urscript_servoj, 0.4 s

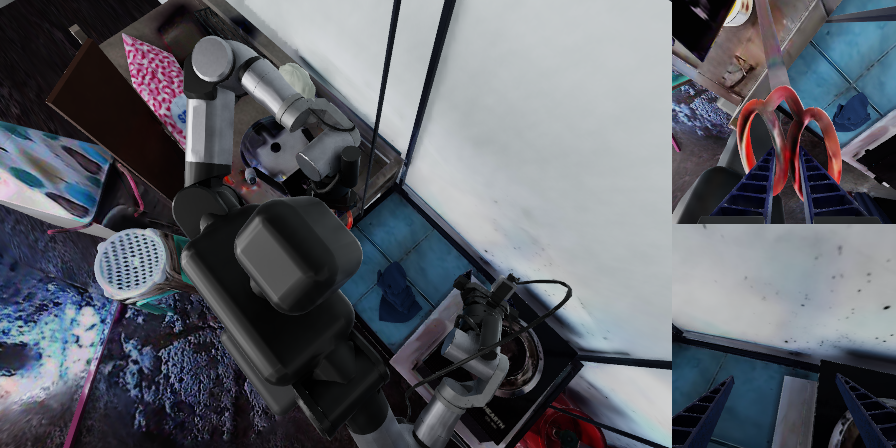R joints 2 -48 -14 -128 -51 60 -84, 437 -319 240, 79 21 -57, 25 -97 -1, 103. L joints -117 71 -82 -129 120 74 -35, 225 84 325, -5 -9 -99, 66 -75 3, 26. Camera 37 -144 1196, 20 22 -95, 75 -66 0
servoj([0.0283, -0.8387, -0.2363, -2.2305, -0.8893, 1.0503, -1.4676]) # right
rq_move(0) # right
servoj([-2.0363, 1.2309, -1.4348, -2.2541, 2.0956, 1.2884, -0.6117]) # left
rq_move(192) # left

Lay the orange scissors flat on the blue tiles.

servoj([-2.1148, 0.8437, -1.5169, -2.1647, 2.0906, 1.0815, -0.6101]) # left
rq_move(255) # left
